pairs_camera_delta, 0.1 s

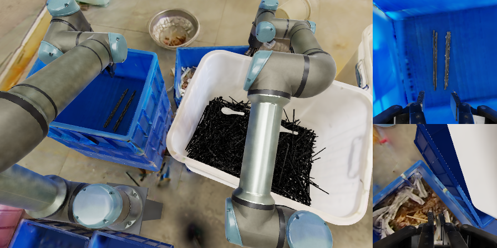R 335 -340 1193, -4 53 85, -67 62 -41, 10. L -316 -208 888, 6 37 93, -93 -32 19, 41. Camera 1463, -7 -37 -93

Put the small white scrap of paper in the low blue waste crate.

R: position x=+3 y=+23 z=+55 rotation rx=-0.2 ry=+0.0 rz=+0.0 | L: position x=+0 y=+0 z=+0 grip=-1
